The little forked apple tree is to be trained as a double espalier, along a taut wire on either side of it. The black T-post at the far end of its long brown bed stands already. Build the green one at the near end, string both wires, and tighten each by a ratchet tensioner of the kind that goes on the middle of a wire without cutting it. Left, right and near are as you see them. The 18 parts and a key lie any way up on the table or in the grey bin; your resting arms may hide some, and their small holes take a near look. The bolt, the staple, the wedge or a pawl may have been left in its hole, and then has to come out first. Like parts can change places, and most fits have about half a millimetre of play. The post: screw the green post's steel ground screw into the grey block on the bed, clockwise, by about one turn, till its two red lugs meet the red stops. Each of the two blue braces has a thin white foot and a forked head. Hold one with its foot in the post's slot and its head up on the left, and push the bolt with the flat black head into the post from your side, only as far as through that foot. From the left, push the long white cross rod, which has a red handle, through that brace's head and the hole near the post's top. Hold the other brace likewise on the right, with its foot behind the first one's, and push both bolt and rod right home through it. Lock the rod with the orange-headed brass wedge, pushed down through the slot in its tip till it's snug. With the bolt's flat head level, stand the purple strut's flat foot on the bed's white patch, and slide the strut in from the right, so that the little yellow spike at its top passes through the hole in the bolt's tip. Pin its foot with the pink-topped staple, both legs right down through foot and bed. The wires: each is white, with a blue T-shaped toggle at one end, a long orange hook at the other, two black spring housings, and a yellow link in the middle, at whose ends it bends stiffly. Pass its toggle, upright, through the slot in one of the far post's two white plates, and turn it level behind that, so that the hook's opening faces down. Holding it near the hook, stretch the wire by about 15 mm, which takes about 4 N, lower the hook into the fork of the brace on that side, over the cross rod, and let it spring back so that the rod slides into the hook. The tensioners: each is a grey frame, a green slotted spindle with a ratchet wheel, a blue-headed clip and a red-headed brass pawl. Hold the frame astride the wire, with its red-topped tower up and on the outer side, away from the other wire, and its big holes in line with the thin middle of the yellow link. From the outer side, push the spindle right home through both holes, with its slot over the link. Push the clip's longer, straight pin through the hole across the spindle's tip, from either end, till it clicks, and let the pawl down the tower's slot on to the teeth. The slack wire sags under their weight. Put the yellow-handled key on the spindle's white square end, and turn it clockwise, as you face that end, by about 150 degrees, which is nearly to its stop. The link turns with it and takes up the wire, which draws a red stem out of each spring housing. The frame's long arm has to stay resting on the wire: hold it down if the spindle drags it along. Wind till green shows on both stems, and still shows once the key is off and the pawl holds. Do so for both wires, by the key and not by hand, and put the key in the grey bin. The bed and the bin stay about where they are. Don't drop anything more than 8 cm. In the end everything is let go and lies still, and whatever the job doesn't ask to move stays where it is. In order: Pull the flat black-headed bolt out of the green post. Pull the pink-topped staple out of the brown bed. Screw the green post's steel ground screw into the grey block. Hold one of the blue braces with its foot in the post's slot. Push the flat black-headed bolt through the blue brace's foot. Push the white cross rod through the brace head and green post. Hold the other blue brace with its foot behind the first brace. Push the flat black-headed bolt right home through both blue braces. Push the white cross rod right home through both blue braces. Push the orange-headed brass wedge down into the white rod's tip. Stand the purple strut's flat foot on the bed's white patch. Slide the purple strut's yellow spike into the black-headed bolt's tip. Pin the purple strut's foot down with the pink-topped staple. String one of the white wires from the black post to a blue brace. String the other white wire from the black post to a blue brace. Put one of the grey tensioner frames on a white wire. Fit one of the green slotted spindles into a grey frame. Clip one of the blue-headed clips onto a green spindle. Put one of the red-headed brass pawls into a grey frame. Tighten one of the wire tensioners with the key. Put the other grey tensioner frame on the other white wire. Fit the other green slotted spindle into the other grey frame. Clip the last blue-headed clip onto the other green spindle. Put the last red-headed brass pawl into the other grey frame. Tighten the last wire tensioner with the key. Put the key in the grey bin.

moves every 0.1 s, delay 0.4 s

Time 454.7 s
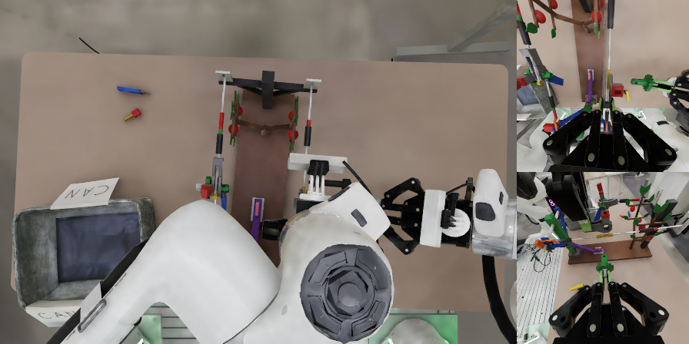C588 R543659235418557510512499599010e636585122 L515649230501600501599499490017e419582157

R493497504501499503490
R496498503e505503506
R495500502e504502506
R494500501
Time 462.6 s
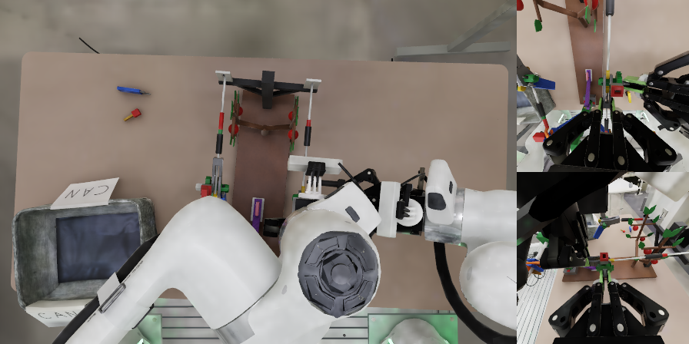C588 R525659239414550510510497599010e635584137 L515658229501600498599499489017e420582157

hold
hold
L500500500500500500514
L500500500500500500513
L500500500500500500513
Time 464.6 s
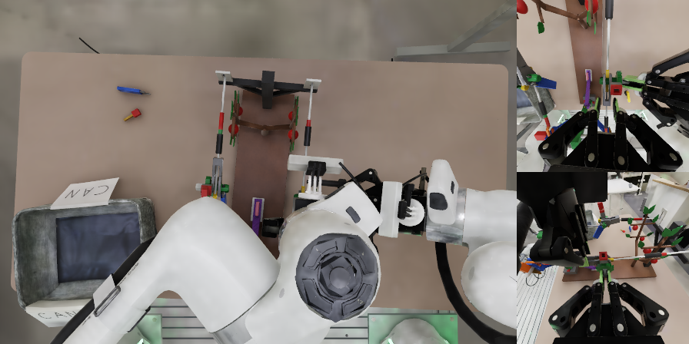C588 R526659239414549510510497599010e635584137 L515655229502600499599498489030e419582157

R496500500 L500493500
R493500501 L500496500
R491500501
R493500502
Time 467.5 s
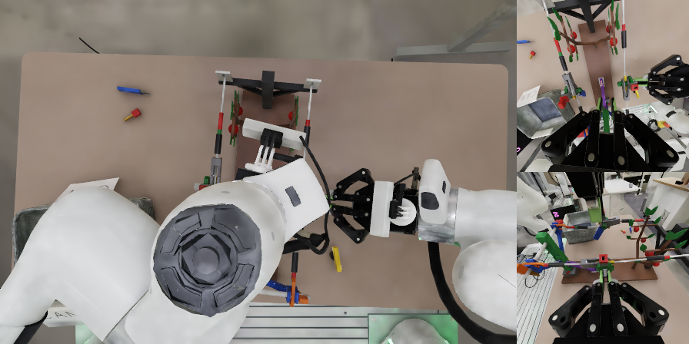C588 R523659239414549510510497599010e634583139 L499641241511599503595491469022e408578152

L479500515503508497500
L467498521504508496500
L478498511502506497500
L483500509503506497500
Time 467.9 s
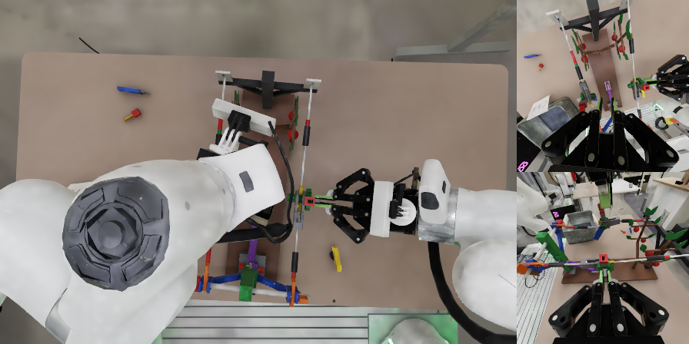C588 R523659239414549510510497599010e634583139 L490639247516598506590487459022e404577149

L480501514503508497500
L467500521503508495500
L478499512502506497500
L483500510503506497500
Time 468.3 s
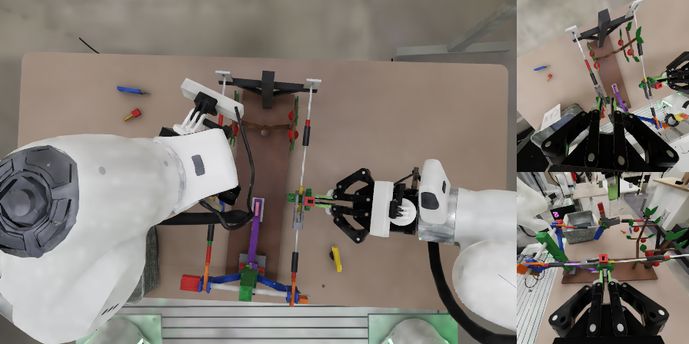C588 R523659239414549510510497599010e634583139 L481638254521597507585485450022e401577148

L479501514504508497500
L467501520503508495500
L479501512502506497500
L484501510502506497500
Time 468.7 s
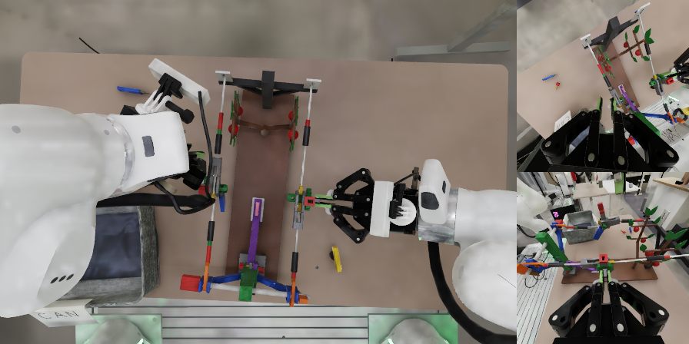C588 R523659239414549510510497599010e634583139 L471637261527596508579483441022e399576149

L480501514503508497500
L467500522503508495500
L479500513502506497500
L485500511502506498500
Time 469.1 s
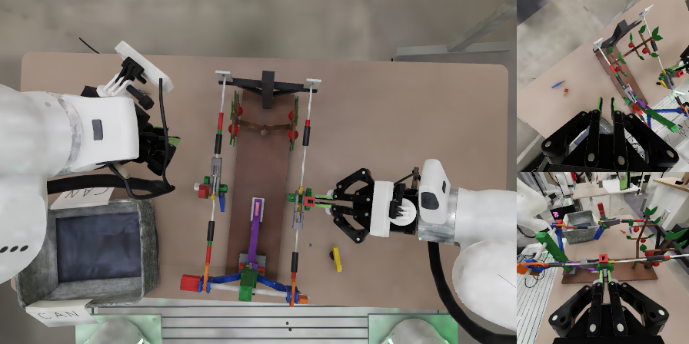C588 R523659239414549510510497599010e634583139 L462638267532594509571482432022e397577150

L480500515503508497500
L467500522503509496500
L478501513502506497500
L484501512502505498500
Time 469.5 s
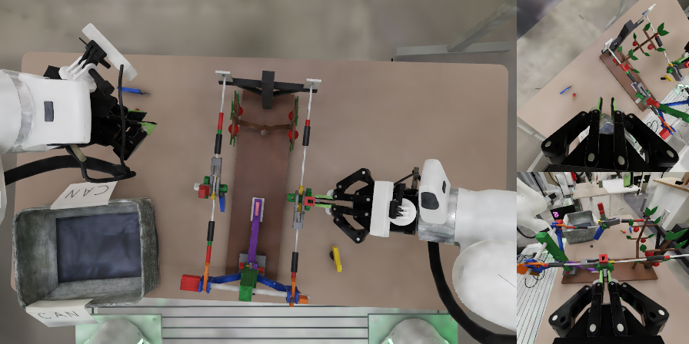C588 R523659239414549510510497599010e634583139 L452638274538592509563481425022e397577153

L480503515503508497500
L467504521503509495500
L479503513501506496500
L485505511502506497500
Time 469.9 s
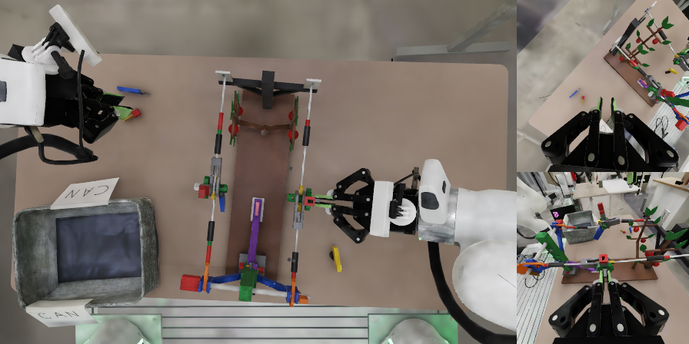C588 R523659239414549510510497599010e634583139 L443638281543590508554481418022e397578158

L482511514503508497500
L470517519503508496500
L480510513502505497500
L488511509502506497500
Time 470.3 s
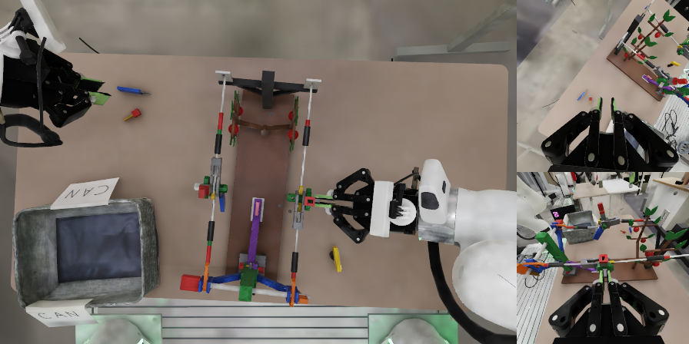C588 R523659239414549510510497599010e634583139 L432640289549587506543482411022e398581165

L486518509503508497500
L476529515503508496500
L485518511502505497500
L492515507502506497500
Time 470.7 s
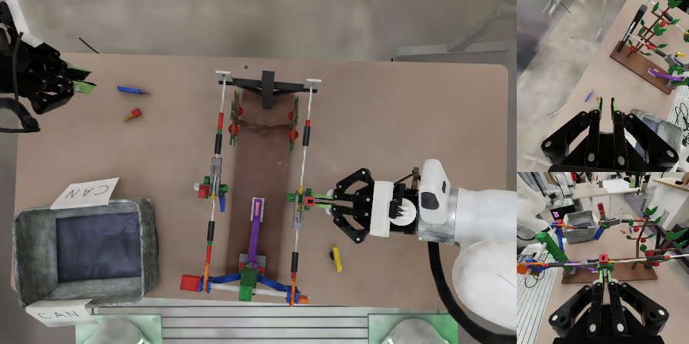C588 R523659239414549510510497599010e634583139 L425644293552585504534483408022e399584172

L490521506503508497500
L483534509503508495500
L489523508502505497500
L493517506502506497500
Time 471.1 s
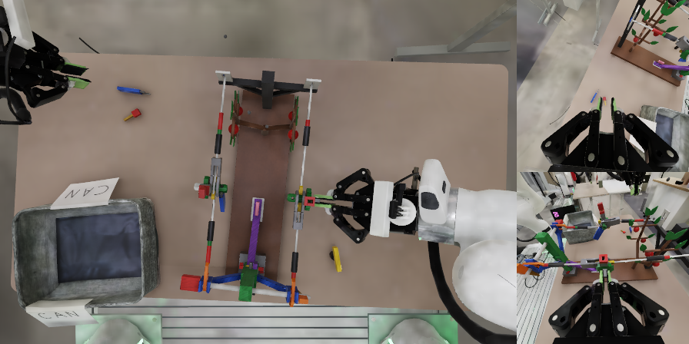C588 R523659239414549510510497599010e634583139 L418655298557582501522486404022e398588181

L492521506503508497500
L484535508503508495500
L489524507502505497500
L493517506502506497500
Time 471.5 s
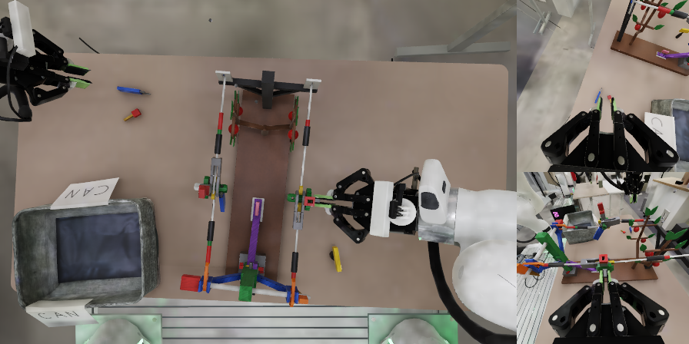C588 R523659239414549510510497599010e634583139 L414665301561579498512488401022e397593188

L492520506503508497500
L485535508503508496500
L489524507502505497500
L494517506502506497500
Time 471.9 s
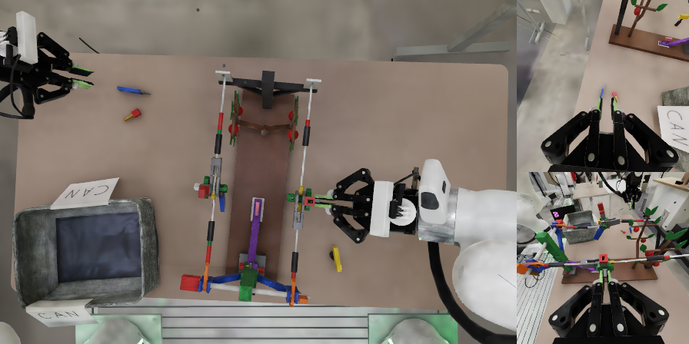C588 R523659239414549510510497599010e634583139 L411674304564577495503491400022e395599194

L493519506503507497500
L489529507502506496500
L493519505502504497500
L498509503501503499500
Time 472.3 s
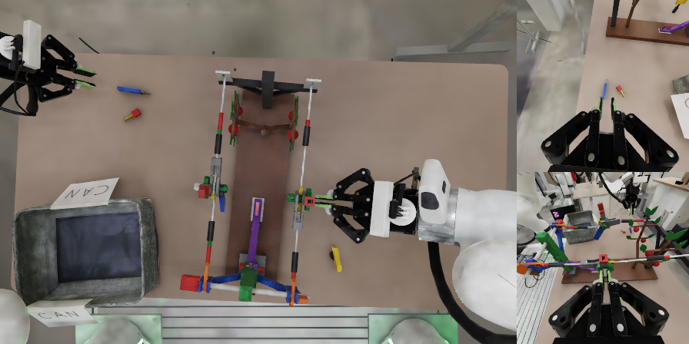C588 R523659239414549510510497599010e634583139 L407684306567574491492495400022e392607201

L500509502501503499500
L499515501501503499500
L498512502
L498506502501501499500
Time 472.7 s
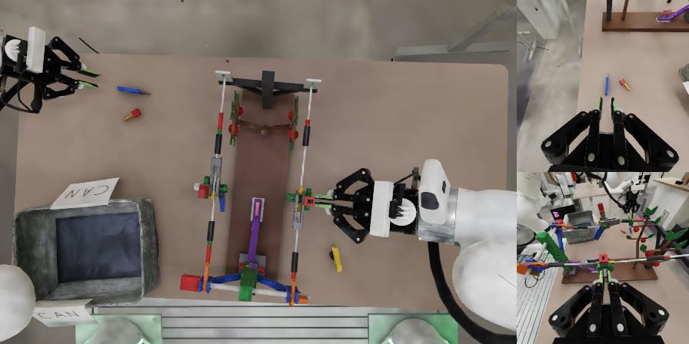C588 R523659239414549510510497599010e634583139 L404693309569572488485497401022e389614206

L499503502
L501505500
L503504500
L504504499
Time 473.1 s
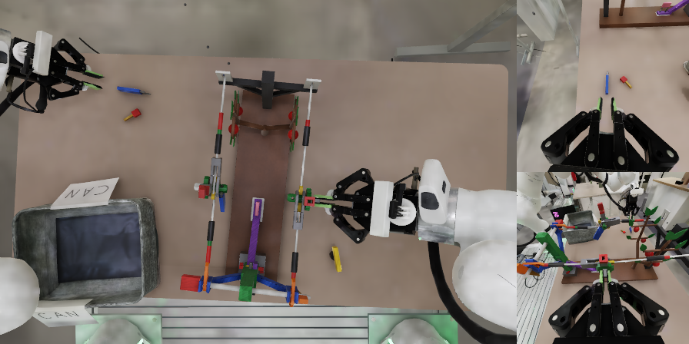C588 R523659239414549510510497599010e634583139 L404698309569571486482499402022e389616207

L504505499
L502503500
hold
hold
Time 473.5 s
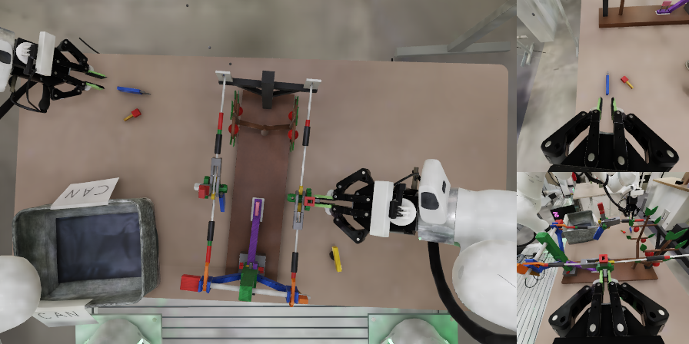C588 R523659239414549510510497599010e634583139 L406700309569571486481498402022e389617208

hold
hold
hold
hold
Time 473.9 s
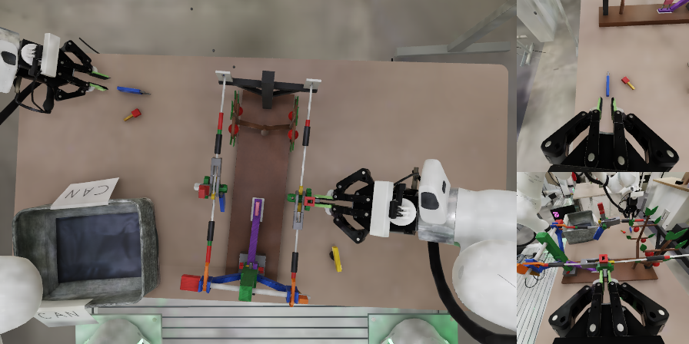C588 R523660239414549510510497599010e634583139 L406701309569571486481499402022e389617208

hold
hold
hold
L505506498499500500500
L511512497498500500500
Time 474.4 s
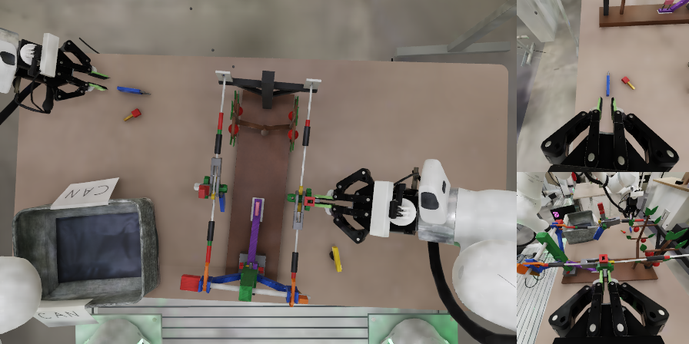C588 R523660239414549510510497599010e634583139 L406701309569571486482499402022e390617208

L515517497
L516518498498500501500
L511512499
L507508501
L502502501500500500478
L501501501500500500478
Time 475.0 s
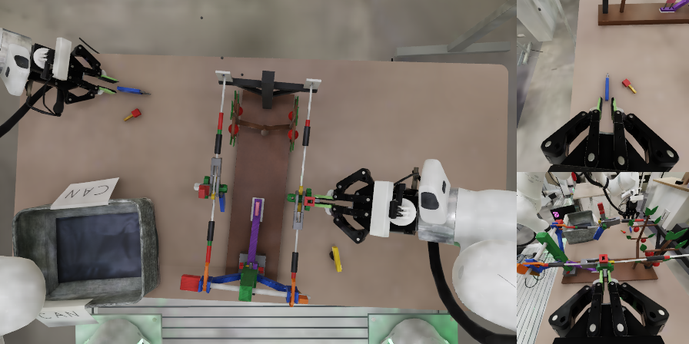C588 R523660239414549510510497599010e634583139 L412706307569570484481496402022e391617208

L500501501500500500480
L500501501500500500490
L500501501500500500492
L500501501500500500492
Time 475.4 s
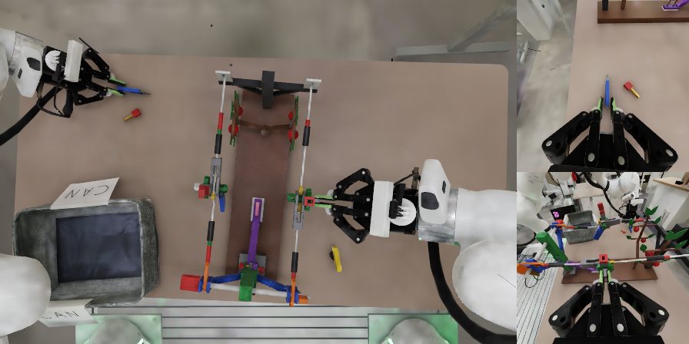C588 R523660239414549510510497599010e634583139 L413708307569571484481496402010e392618208

L500501501500500500492
hold
hold
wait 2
L499496500
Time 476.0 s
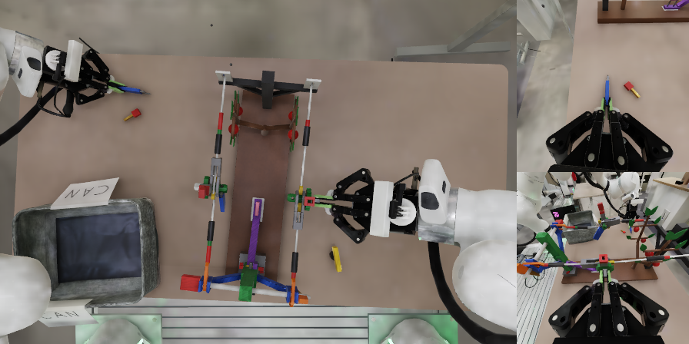C588 R523660239414549510510497599010e634583139 L413708307569570484481496402008e392618208

L499491500
L500484500
L501478498
L500478497
L499479497
L500488498
L500494498
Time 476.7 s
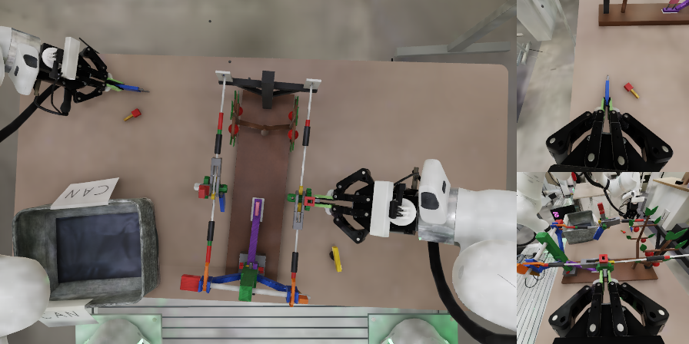C588 R523659239414549510510497599010e634583139 L413703308569571484482496402008e392617208

L500499498
L500498498
L500498498
L500498498
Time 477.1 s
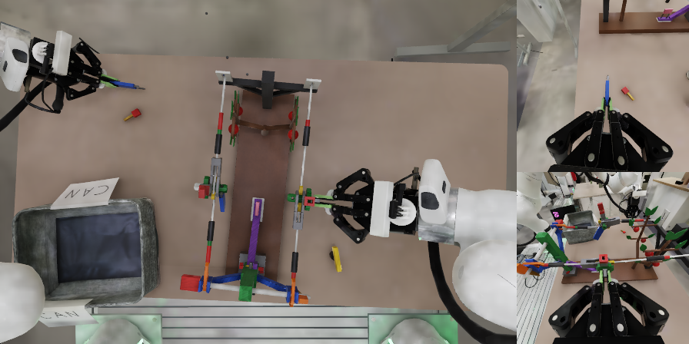C588 R523659239414549510510497599010e634583139 L413699308569571484481496402008e392614207

L500498498
L500498499
hold
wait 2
L503487498503502502492
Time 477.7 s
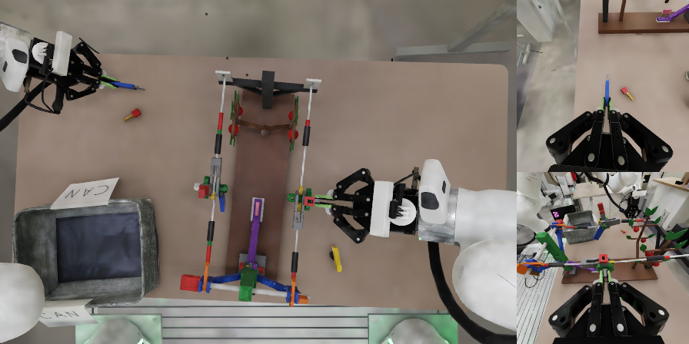C588 R523659239414549510510497599010e634583139 L413698307569571484481496402008e392613206

L506473496506505504492
L510457493509507508492
L511454492510509509492
L512453492511509509492
L511452492512509509492
L511451492512510509492
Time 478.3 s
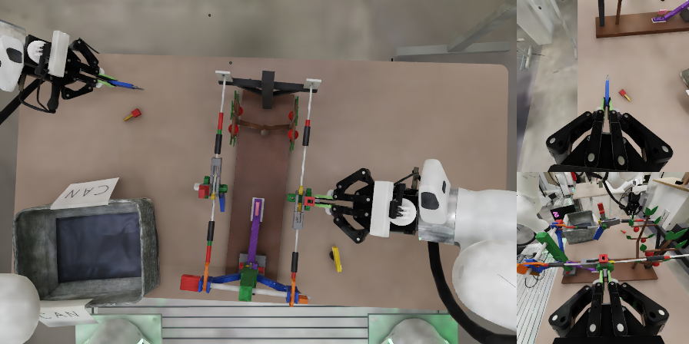C588 R523659239414549510510497599010e634583139 L416688306564575485475503403008e394607201

L512451491511510509492
L511452493511509509492
L510451493512509509492
L511450492512510509492
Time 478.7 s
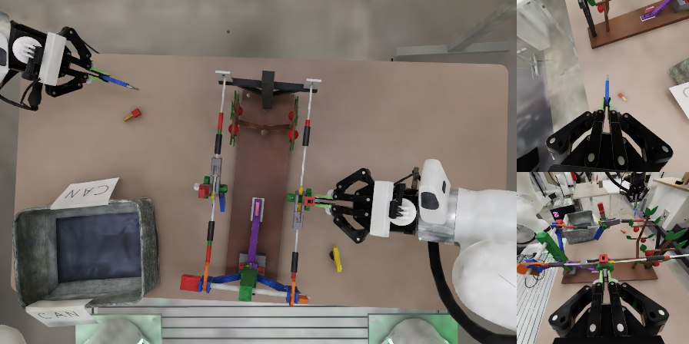C588 R523659239414549510510497599010e634583139 L421666302552585491460515410008e398595190

L511450492511510509492
L514452492511509509492
L517452490512509509492
L524458484512509509492
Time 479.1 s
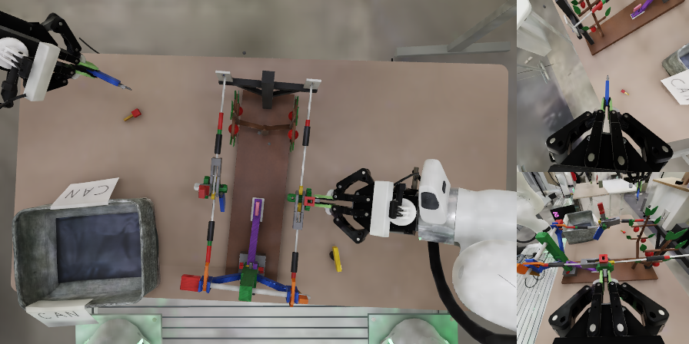C588 R523659239414549510510497599010e634583139 L425644299541591500444525421008e400587179

L529464480512509509492
L531479480510508508492
L528489482508506506492
L526495484507506505492
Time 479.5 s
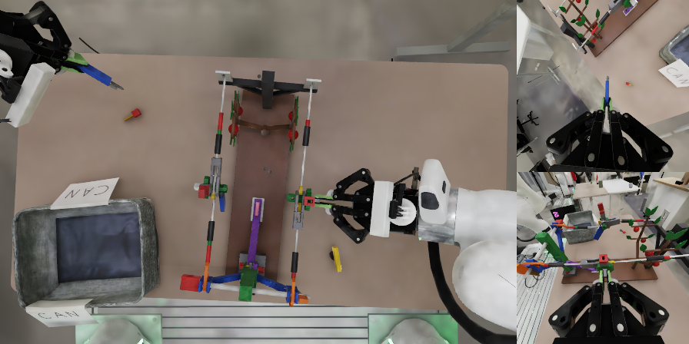C588 R523659239414549510510497599010e634583139 L433623294530595512430530435008e401582168

L515496491505503503492
L517497488505503504492
L521501487506505505492
L532501481508506506492
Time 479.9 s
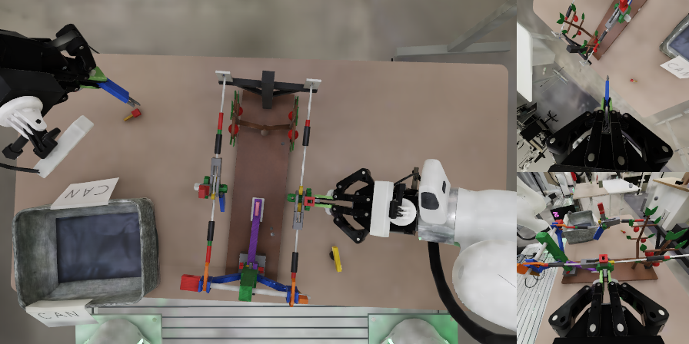C588 R523659239414549510510497599010e634583139 L445616285522595521421530447008e400578157

L519500488505503503492
L514501489505503503492
L520501487506506504492
L533501479508507506492
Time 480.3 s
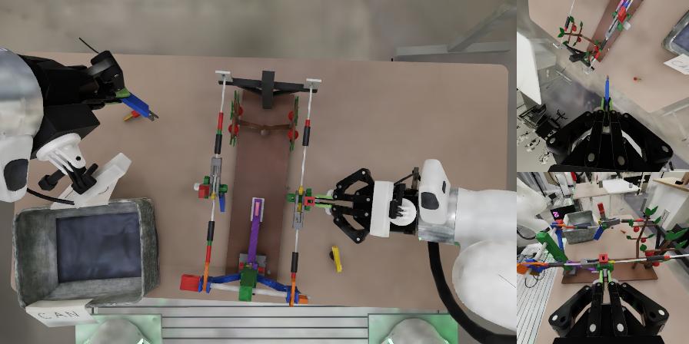C588 R523659239414549510510497599010e634583139 L456615278517594529415529456008e399577150

L518500487505503503492
L514501492505503503492
L521501488506505504492
L533501479508506506492
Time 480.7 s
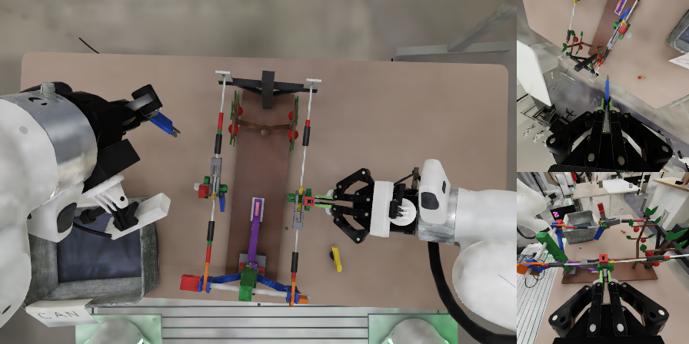C588 R523659239414549510510497599010e634583139 L464615271515593535410527465008e398576145

L519500487505503503492
L513501492505503503492
L520502489506505504492
L533504479508506506492
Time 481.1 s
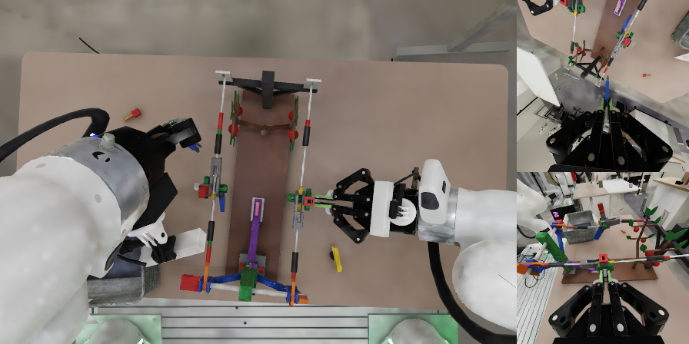C588 R523659239414549510510497599010e634583139 L474615265511590542406524474008e397576141

L519502487505503503492
L514504492505503503492
L520506489506506504492
L531510479508507505492
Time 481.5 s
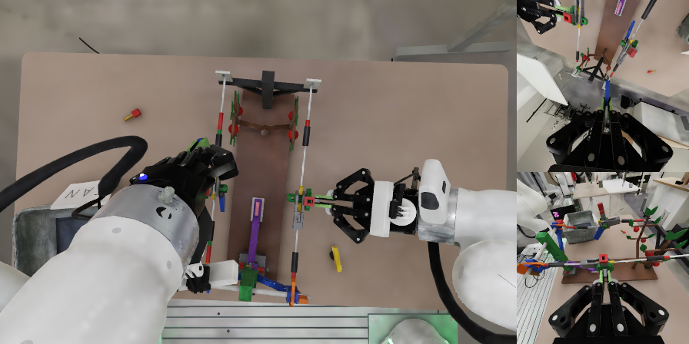C588 R523659239414549510510497599010e634583139 L483616258509586549404520483008e397576138

L518506487505503503492
L513508492505503503492
L519512490506505504492
L529518482508506505492
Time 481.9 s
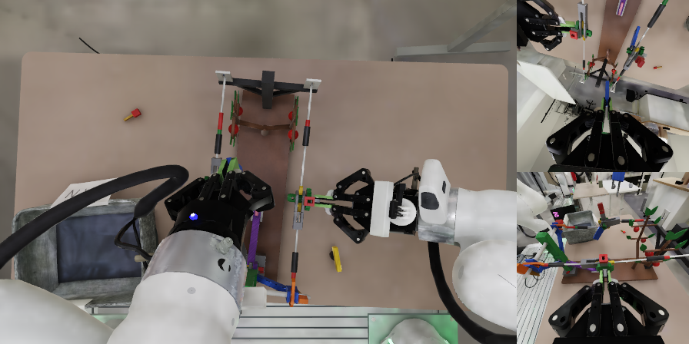C588 R523659239414549510510497599010e634583139 L492618252508582556401515492008e397576135

L517511490505503503492
L514510495505503503492
L516514494505505504492
L521519489506505504492
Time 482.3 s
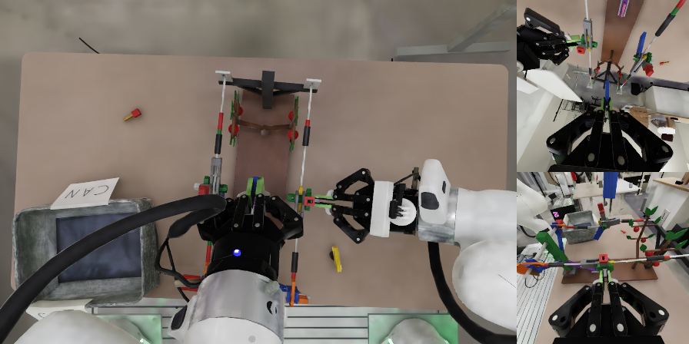C588 R523659239414549510510497599010e634583139 L500623246508577563400510500008e398576134

L513512493504503502492
L508507499503502501492
L508509498502502501492
L509511497
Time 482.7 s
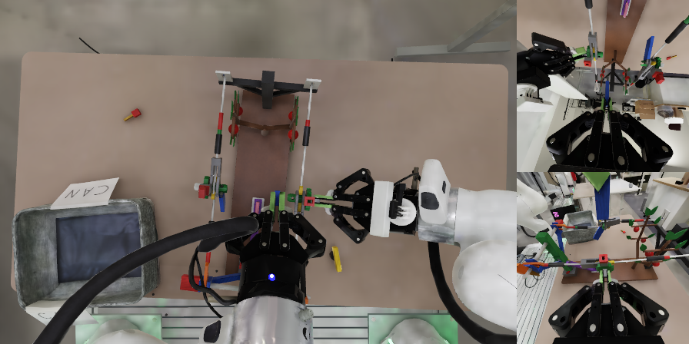C588 R523659239414549510510497599010e634583139 L507629241507573568400504507008e399576134

L507508498501501501492
L505506500
L504504500
L503505501
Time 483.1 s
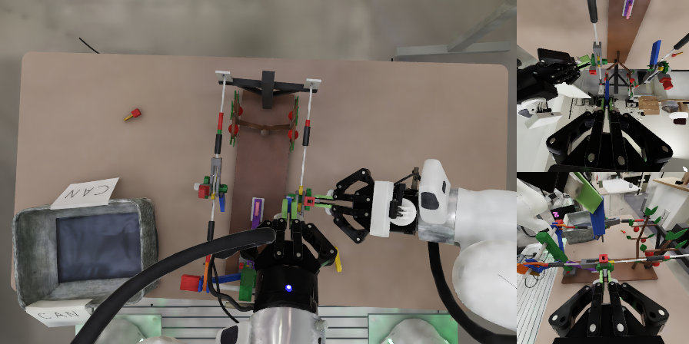C588 R523659239414549510510497599010e634583139 L510632240508570571400501510008e401576134

L503505502
L504508502
L504508501
L502504501
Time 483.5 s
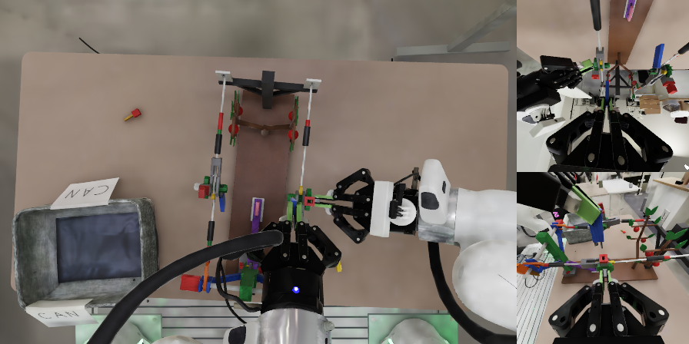C588 R523659239414549510510497599010e634583139 L511634239508570571401500511008e402576135

hold
hold
hold
L500502501501500499492
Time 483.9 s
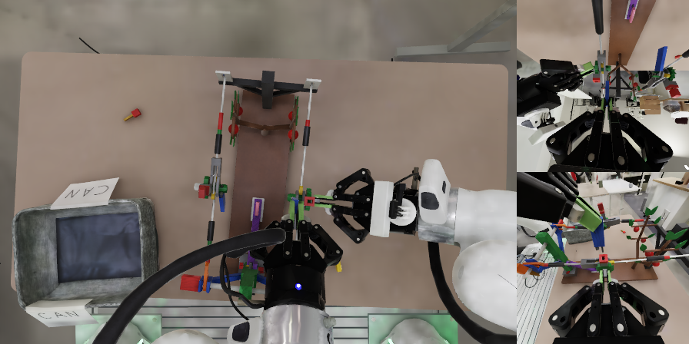C588 R523659239414549510510497599010e634583139 L512636239508570571401500511008e403576136

L500504501
L499505501
L499504501500500499492
L500502501
L500502500
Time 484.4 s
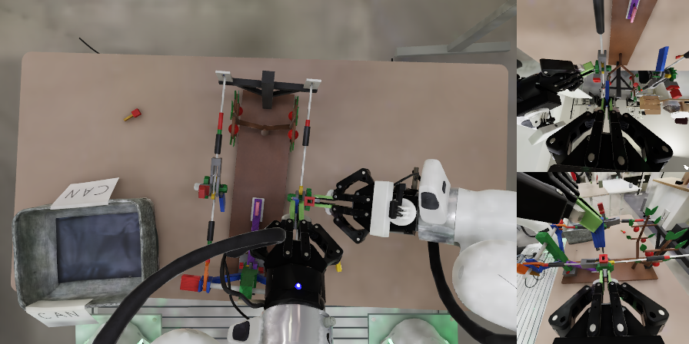C588 R523659239414549510510497599010e634583139 L512637240508569572401501511008e403576136

hold
hold
hold
L499502500
